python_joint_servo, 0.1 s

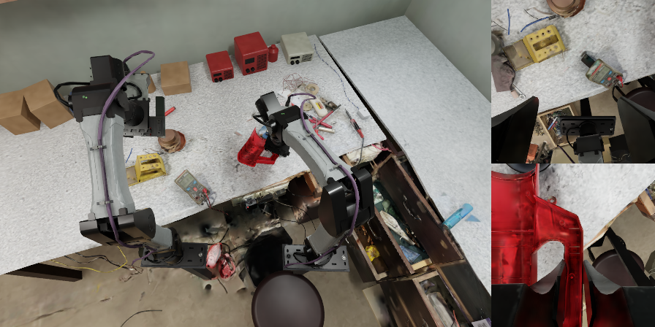R joints 26 94 82 -62 17 46, 311 -104 143, 37 -14 -92, -37 -93 -1, 18. L joints 11 85 109 -86 5 10, 277 272 299, 47 0 -88, 0 -100 0, 87. Camera -132 -20 913, 46 2 -89, 2 -100 -1
right.servo_j([0.460, 1.640, 1.426, -1.075, 0.290, 0.799])
right.gripper.move(0.018)
left.servo_j([0.192, 1.484, 1.908, -1.506, 0.091, 0.169])
left.gripper.move(0.087)

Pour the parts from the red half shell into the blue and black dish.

right.servo_j([0.580, 1.526, 1.214, -0.734, 0.451, 0.822])
right.gripper.move(0.000)
